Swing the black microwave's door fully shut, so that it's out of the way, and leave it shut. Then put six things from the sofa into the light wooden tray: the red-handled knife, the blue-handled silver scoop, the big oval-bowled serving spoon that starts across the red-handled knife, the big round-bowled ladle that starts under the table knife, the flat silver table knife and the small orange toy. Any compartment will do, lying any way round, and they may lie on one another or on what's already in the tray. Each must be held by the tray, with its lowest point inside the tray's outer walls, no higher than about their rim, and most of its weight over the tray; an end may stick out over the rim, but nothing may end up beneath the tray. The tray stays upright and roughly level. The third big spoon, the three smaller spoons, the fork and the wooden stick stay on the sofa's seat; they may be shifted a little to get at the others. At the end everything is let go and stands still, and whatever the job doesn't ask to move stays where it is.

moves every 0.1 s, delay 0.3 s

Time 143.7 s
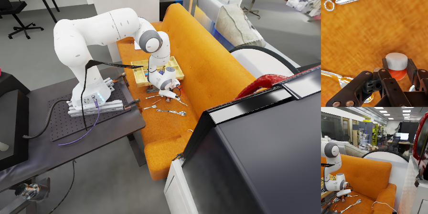C554 R517753452500600500406500535032e479587423

R489463492
R489475493
R490484494
R492487495
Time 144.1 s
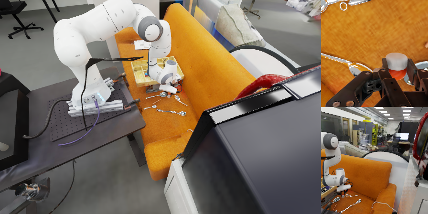C554 R518739451500600500406500535032e479574422

R494487496
R496486497
R497487498
R497489499
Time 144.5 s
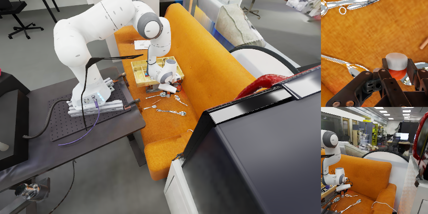C554 R516737450499600499406500535032e479571422

R498493499
R498497499
hold
R500503500
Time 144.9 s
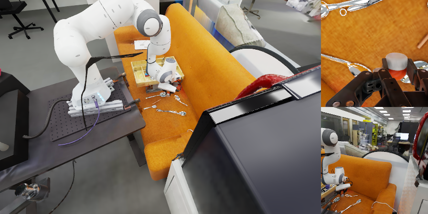C554 R515734450500600500407500536032e479569422

R501503500
R502503501
R502503501
R502503501
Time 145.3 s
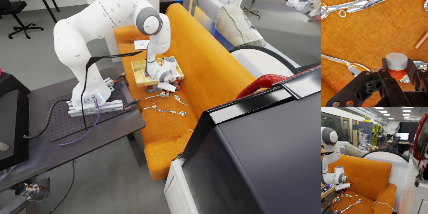C554 R514733450500600500407500536032e479567422

R502503501
R502503501
R502503502
R501503502
R501503502
R501503502
R501503502
R501503502
R500503502
R500502502
R500501501
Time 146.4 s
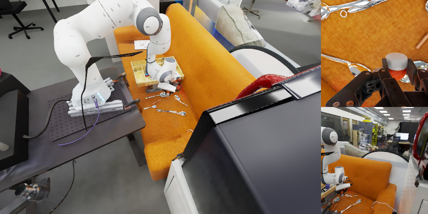C554 R515733449500600500407500536032e479567422

hold
hold
hold
R498492501500502500490
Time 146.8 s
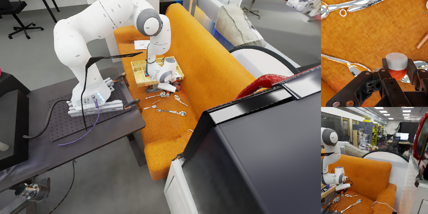C554 R515734450500600500407500536032e479568422

R496485502500503500490
R491466505500508500490
R487447506500511500490
R476435509499515500490
R466428511498517501490
R455441514498517501490
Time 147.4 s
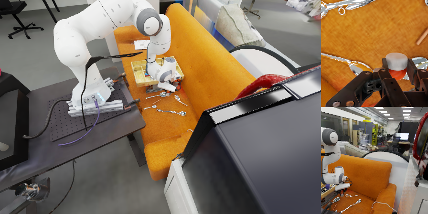C554 R515733451500600501408500539032e479568422

R447456516498515501490
R447471515497514501490
R449482514497513501490
R454487513497513500490
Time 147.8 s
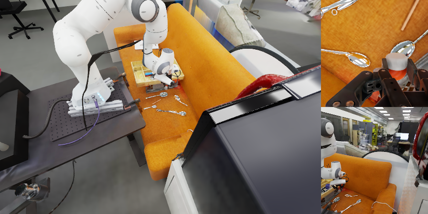C554 R510718458501600503415499553032e473554425

R457488513498513499490
R470487505498510498490
R470486506498510498490
R469486507497511498490
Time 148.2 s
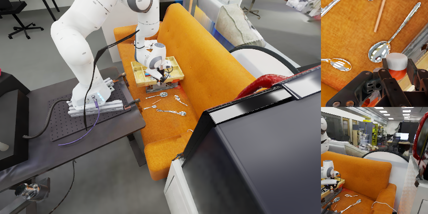C554 R496715466499600502422498562032e467549432

R464485511497512499490
R472485506497509498490
R470485508498510498490
R468485508498511498490
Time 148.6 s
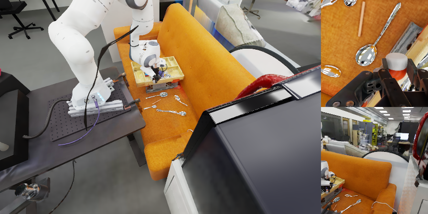C554 R485716473499600502429497571032e461549440

R464485511498512498490
R471485506498509498490
R469485508498509499490
R468486509498511499490
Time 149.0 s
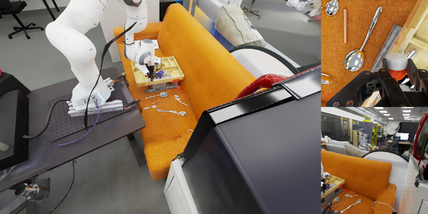C554 R477716478499600502435498576032e455549445

R465486512498512499490
R461491515498511499490
R460497516498510499490
R469498512498507499490
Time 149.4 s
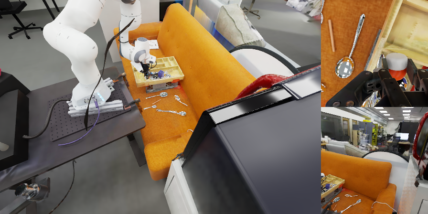C554 R466716485499600502443498582032e447549451

R478507508498505499490
R487515504498504499490
R493520502498503499490
R497522500499503499490
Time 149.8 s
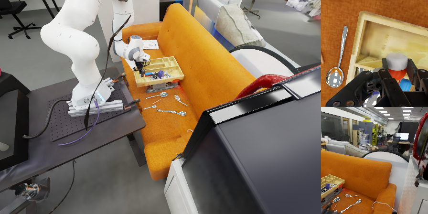C554 R455716491499600502450498586032e439549456

R499521499499502498490
R500518499
R500514499
R500511499
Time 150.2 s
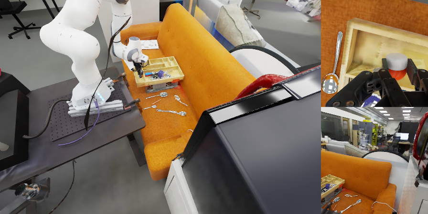C554 R452720492499600501451499587032e437553458

R500507499
R500507499
R500508499
R501507498
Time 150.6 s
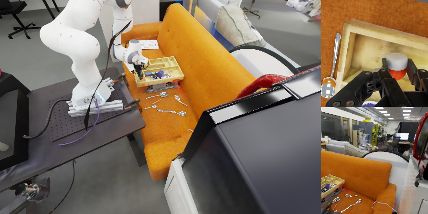C554 R451725492499600501451499587032e437557460

R501505498
R500504498
R500504498499502499514
R500504498499502499510
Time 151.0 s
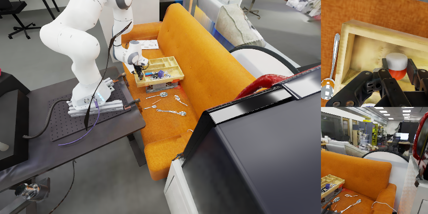C554 R451726492499600501451499587032e437559460

R500504498499502499510
R501504498500500499505
R502501499
R504498499
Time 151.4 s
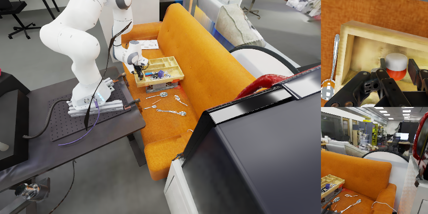C554 R451726492499600501452499588037e437559460

R504496500
R504495500
R502495500
R500495499
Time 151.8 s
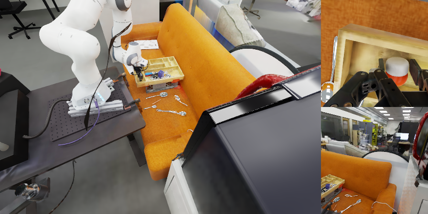C554 R450729492500600501453500588042e436561461

R499495499
R499495499
R499495499
R499496499
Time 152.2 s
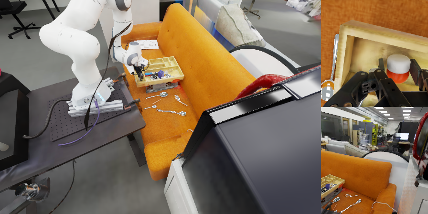C554 R452729492501600501452500588042e436561461

R499496499
R498497498
R498498497
R498498496
R498499497
R498499498
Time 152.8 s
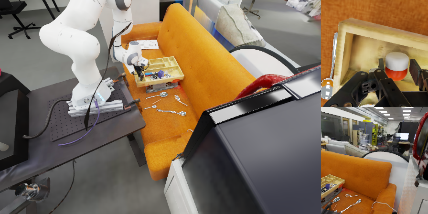C554 R452728492501600501452499588042e436560461

hold
hold
hold
hold
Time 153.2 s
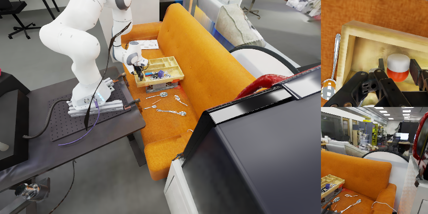C554 R452727492501600501452500588042e436559461

R499495501
R499490501
R499477500
R499465500
R504453498
R510445497
R523439495
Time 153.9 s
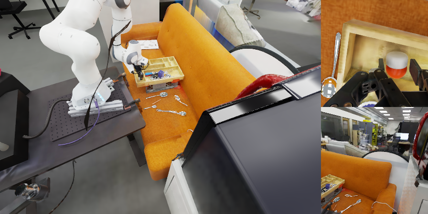C554 R452724492501600501452499588042e436556460

R536437493
R543439491
R547442491
R538455492
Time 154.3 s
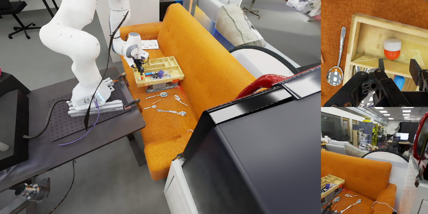C554 R454712493501600501452499588042e434545456

R529467494
R516482496
R508494498
R505500499
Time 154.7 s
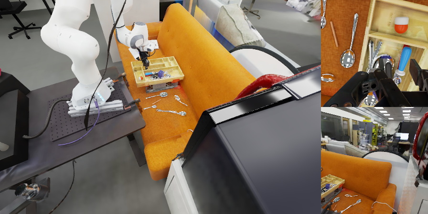C554 R467693491500600501453499588042e436530446

R505503500
R505502501
R506502502
R506502502
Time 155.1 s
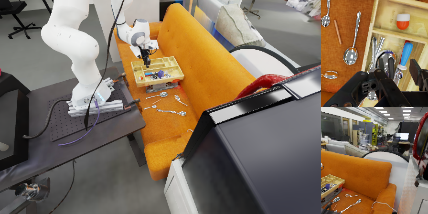C554 R469689490499600501454499589042e436527442

R506502502
R504502503
R503502503
R502502504
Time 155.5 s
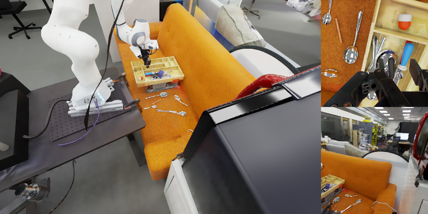C554 R469689489500600501451499587042e436527442

R501503503
R501503502
R500503501
R500504500
